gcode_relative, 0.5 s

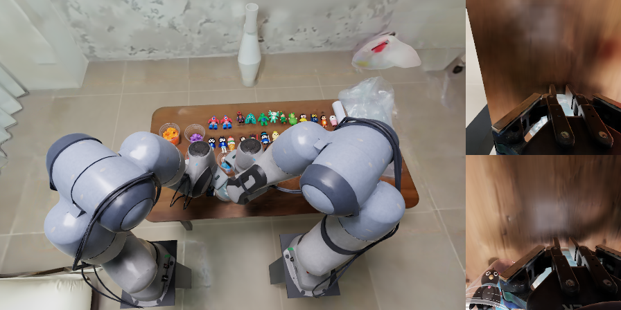R 281 -69 14, -4 4 -100, -100 2 4, 22. L 282 63 15, -3 -5 -100, 100 1 -3, 22. Camera -117 -1 1090, 46 -3 -89, -6 -100 0

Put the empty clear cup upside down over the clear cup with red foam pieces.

T1 G91 G1 X-1.7 Y3.9 Z23.0 A0.8 B0.2 C0.3 S21.8
T2 G91 G1 X-1.7 Y-3.9 Z22.4 A-0.8 B0.2 C-0.5 S21.9
